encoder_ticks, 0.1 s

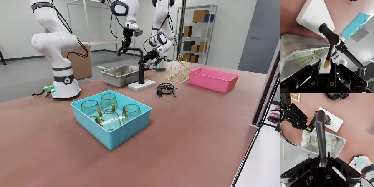R joints 12 -19 56 -130 31 109 26, 87 -74 282, -26 -2 -97, 44 -89 -10, 28. L joints -24 -2 -38 -160 -129 126 21, 129 48 177, -19 -90 -38, 69 -40 60, 34. Camera 990 -823 429, -64 65 -40, 71 70 1
2180,1829,2680,568,2396,3288,2345,28,1779,2026,1617,232,585,3485,2282,34

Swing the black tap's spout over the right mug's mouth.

2180,1836,2683,568,2401,3295,2345,28,1778,2036,1615,231,586,3493,2285,34
